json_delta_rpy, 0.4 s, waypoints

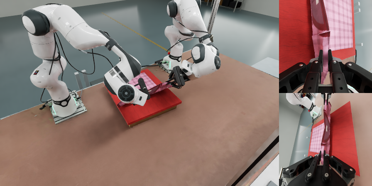R 309 -153 209, -59 45 -67, 74 -4 -67, 12. L 341 111 212, -68 -28 -68, -73 15 67, 12. Camera 962 -546 878, -63 43 -65, 56 83 0

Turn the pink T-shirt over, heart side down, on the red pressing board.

{"right": {"position": {"x": 45.4, "y": 2.4, "z": -49.2}, "rotation": {"roll": -1.8, "pitch": 4.3, "yaw": -0.3}, "grip": 0.00}, "left": {"position": {"x": 42.6, "y": -17.6, "z": -51.7}, "rotation": {"roll": 2.4, "pitch": 4.2, "yaw": 2.5}, "grip": 0.00}}
